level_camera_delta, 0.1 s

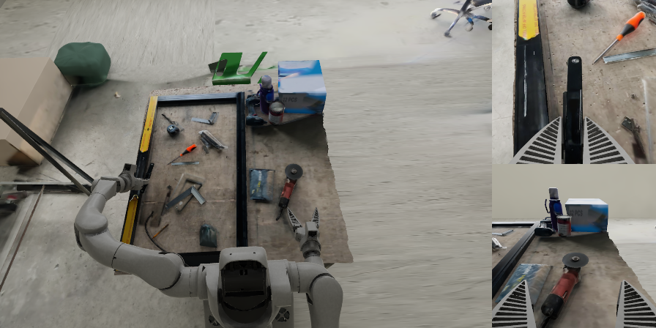R 240 1205 462, 0 37 93, 100 0 0, 119. L -585 1327 688, 8 86 51, 99 0 -16, 26. Camera 1417, -2 86 51, 100 2 0

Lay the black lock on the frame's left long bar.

L456506530499475501496
